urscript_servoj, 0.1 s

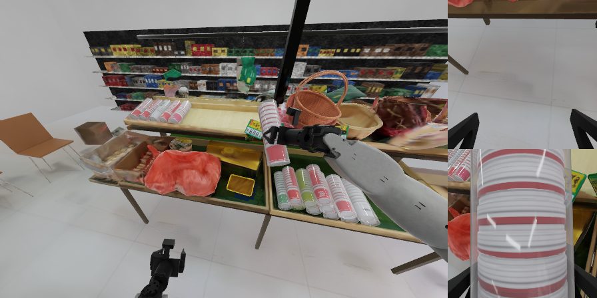R joints -44 -51 36 119 -106 -34 -48, 648 -148 579, 83 37 -42, 26 -92 -28, 75. L joints -37 9 5 -121 3 33 0, 376 294 130, 78 6 -62, -2 -99 -12, 89. Torso joints -275. Base. Head 0 36. Camera 152 60 865, 81 0 -58, 0 -100 0
servoj([-0.7730, -0.8850, 0.6212, 2.0803, -1.8440, -0.6012, -0.8444]) # right
rq_move(42) # right
servoj([-0.6467, 0.1544, 0.0826, -2.1186, 0.0475, 0.5816, -0.0015]) # left
rq_move(2) # left
set_torso([-0.275])
set_base([0.000, 0.000, 0.0000])
set_head([0.0000, 0.6197])

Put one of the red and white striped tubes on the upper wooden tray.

servoj([-0.7853, -0.8617, 0.6281, 2.0791, -1.8425, -0.6019, -0.8434]) # right
rq_move(70) # right
set_base([0.000, 0.000, 0.0001])
